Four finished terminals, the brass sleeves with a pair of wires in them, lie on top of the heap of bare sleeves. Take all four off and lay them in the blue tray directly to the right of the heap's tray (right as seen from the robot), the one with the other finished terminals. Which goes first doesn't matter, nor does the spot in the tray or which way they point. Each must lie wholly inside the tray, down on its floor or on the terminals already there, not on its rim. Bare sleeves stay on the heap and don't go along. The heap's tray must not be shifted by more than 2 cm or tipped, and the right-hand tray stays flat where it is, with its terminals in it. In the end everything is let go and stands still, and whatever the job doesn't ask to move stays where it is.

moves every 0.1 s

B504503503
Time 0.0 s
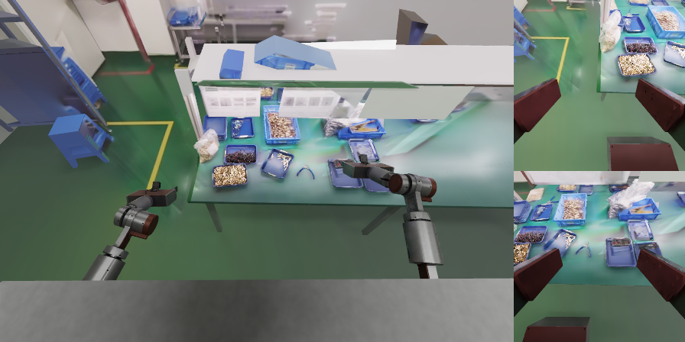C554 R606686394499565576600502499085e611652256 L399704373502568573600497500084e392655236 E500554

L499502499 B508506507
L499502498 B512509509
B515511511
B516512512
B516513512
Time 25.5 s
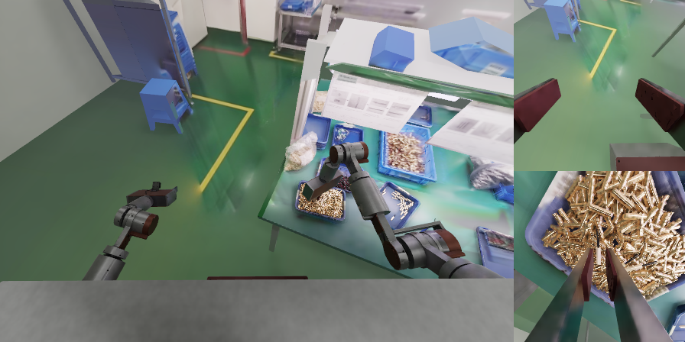C554 R566713362499600500586500551013e593641285 L400705371501568573600497501084e394655233 E500554

R500509500
R500507500
R500505500
R500502500
hold
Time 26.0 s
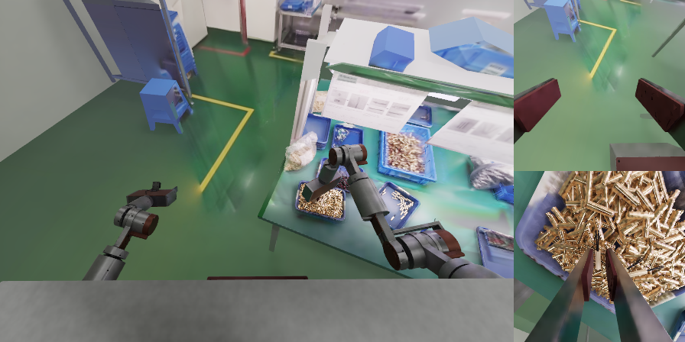C554 R566715362499600500586501551013e593641285 L400705371501568573600497501084e394655233 E500554

hold
hold
R501501500500501500495
R500501500500500500495
R500500500500500500495
R500500500500500500495
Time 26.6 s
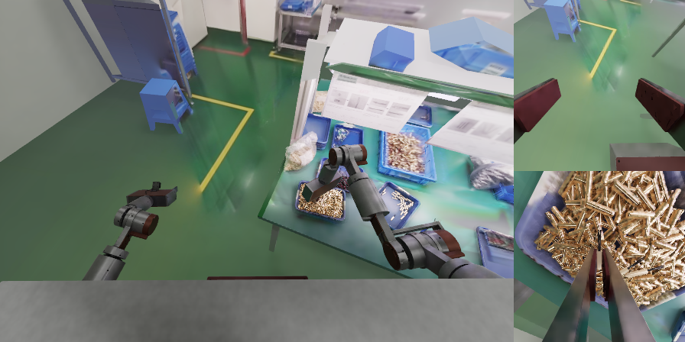C554 R566715362499600500586501551005e593641285 L400705371501568573600497501084e394655233 E500554

hold
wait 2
R500497500500500500507
R500493500
R500487500
R500482500
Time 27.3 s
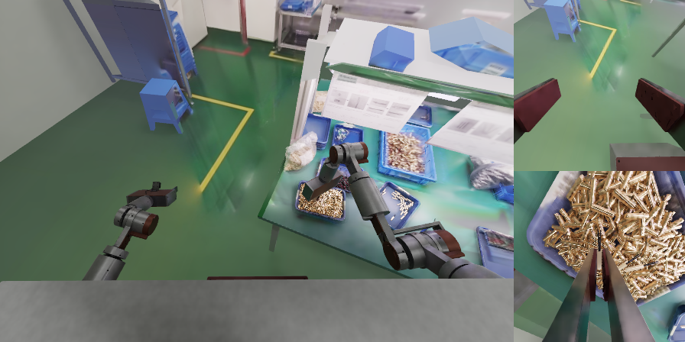C554 R565711362499600500586501551005e593641285 L400705371501568573600497501084e394655233 E500554

R500485500
R500490500
R501496500
hold
hold
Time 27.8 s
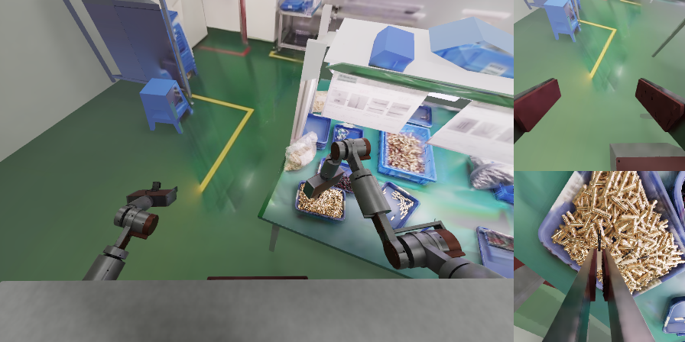C554 R565708362499600500586501551005e594640285 L400705371501568573600497501084e394655233 E500554

hold
R504495499
R508489498
R527491495500506500500
R544495492500511500500
R558498489500521499500
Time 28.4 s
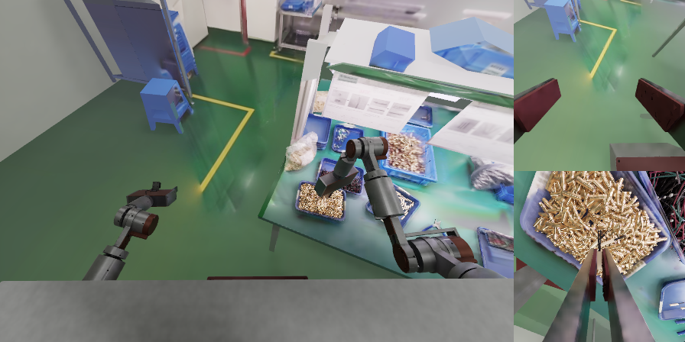C554 R576703361500600500590500544005e599642283 L400705371501568573600497501084e394655233 E500554

R563499488500530500500
R565501487500536500500
R564502487499540500500
R564502487499542500500
R564501487500542500500
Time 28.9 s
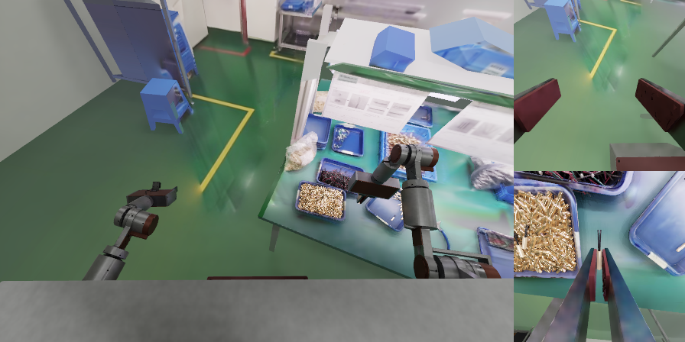C554 R613703354499600500595501469005e612645275 L400705371501568573600497501084e394655233 E500554

R563503487500538500500
R563505488500534500500
R557510489500525500500
R551515490500517500500
R536523493500510500500
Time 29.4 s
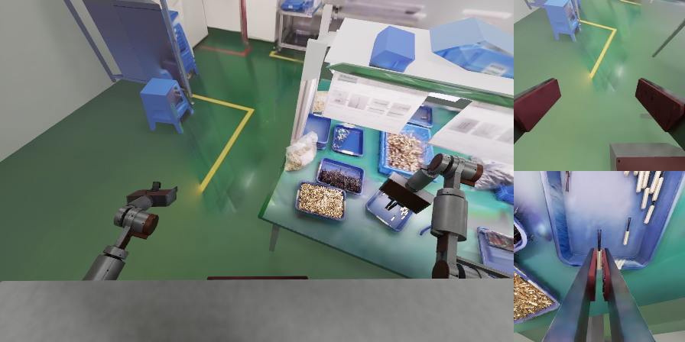C554 R640707349499600500570501429005e621645271 L400705371501568573600497501084e394655233 E500554

R524530495500504499500
R510529497
R502525499
R500518500
R500512499
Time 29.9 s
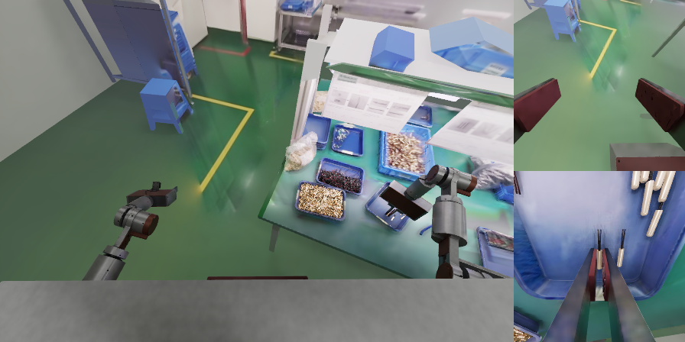C554 R646720348500600500567500426005e623645269 L400705371501568573600497501084e394655233 E500554

R500506500
R500502500
hold
hold
R500501500500500500514
